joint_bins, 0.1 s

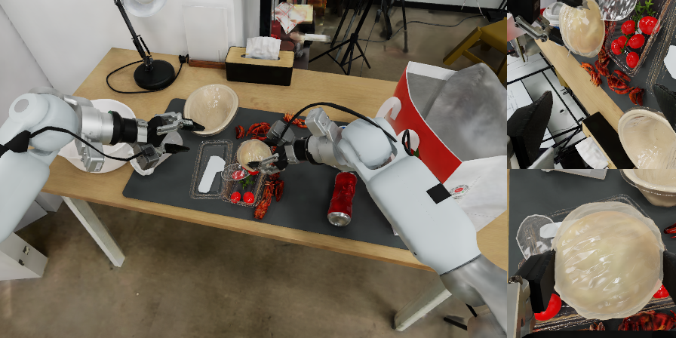R joints 5 63 -33 71 38 -32 -47, 636 79 121, 22 79 -58, 97 -25 3, 71. L joints 17 -32 -1 -90 19 -46 48, 601 210 191, 49 -70 -53, -14 53 -84, 78. Camera 136 -28 753, 58 12 -80, 20 -98 0

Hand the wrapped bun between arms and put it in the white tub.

135 135 121 119 130 132 123 180 128 128 128 128 128 128 128 202
